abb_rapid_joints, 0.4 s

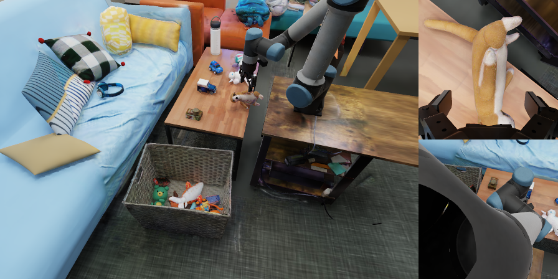R joints -209 -93 146 -143 -90 112, 339 -38 143, 0 -1 -100, -62 78 0, 85. Camera 246 1010 880, 18 -63 -76, -96 -28 0
MoveAbsJ [-209.3,-92.9,146.1,-143.2,-90.2,112.4], vmax, fine, tool0;
g_MoveTo 84.8;

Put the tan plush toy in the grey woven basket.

MoveAbsJ [-209.2,-85.7,148.0,-152.2,-90.3,112.5], vmax, fine, tool0;
